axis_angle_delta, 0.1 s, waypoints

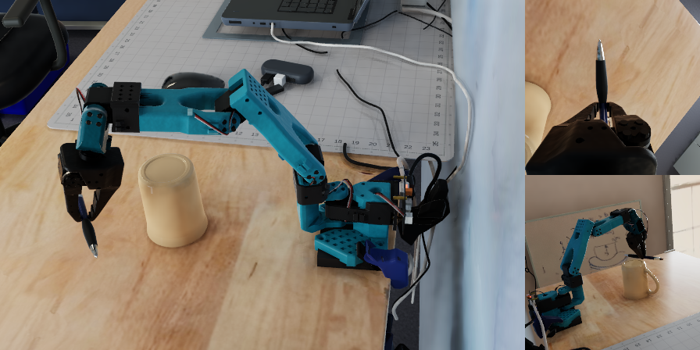R 298 75 88, 31 8 -95, 82 47 31, 8. Camera -39 597 596, 16 -76 -63, -99 -15 -7

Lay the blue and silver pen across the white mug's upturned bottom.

position: -1.3 -2.2 1.5; rotation: 0.22 0.13 -0.97 12.3; gripper: 0.0
